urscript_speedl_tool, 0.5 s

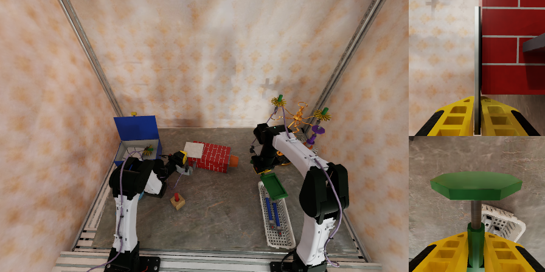R 250 694 436, 0 100 -2, 97 1 26, 14. L -111 732 566, 61 1 79, 0 100 -1, 5. Camera 823, -1 72 69, 100 1 0

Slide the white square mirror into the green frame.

speedl(in_tool([0.000, 0.000, 0.000, 0.00, 0.00, 0.00]), a=5) # right
rq_move(255) # right
speedl(in_tool([0.066, -0.127, -0.013, 0.16, -0.09, 0.08]), a=5) # left
rq_move(255) # left
